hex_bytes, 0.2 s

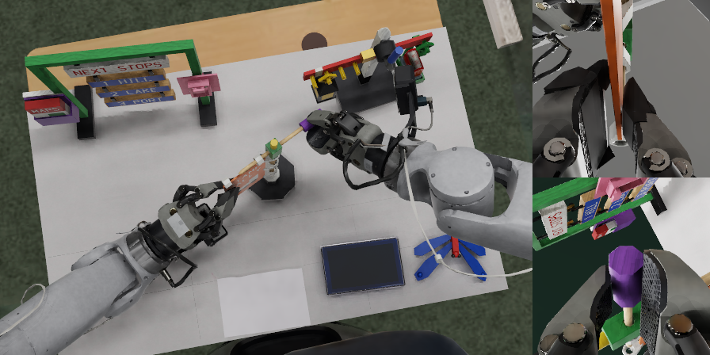R 71 940 245, -71 48 51, 29 86 -41, 15. L -55 981 156, 79 -27 56, -58 -2 81, 3. Camera 1186, 0 99 17, 100 0 0

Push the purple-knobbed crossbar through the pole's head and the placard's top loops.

7BD801815800800800FFF800800800800800800FFF
